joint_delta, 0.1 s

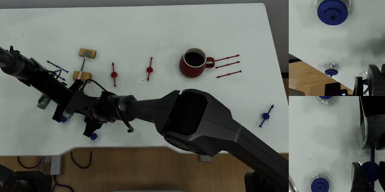R joints 60 152 -98 -3 22 2, 236 168 38, 16 32 -93, 90 -45 0, 24. L joints 2 137 -56 -46 40 -20, 255 204 41, -25 -48 -84, 89 -45 -1, 8. Camera -1 5 855, 35 0 -94, -2 -100 -1

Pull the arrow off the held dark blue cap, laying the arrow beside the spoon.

R500499501503497496489 L497485506506507489492
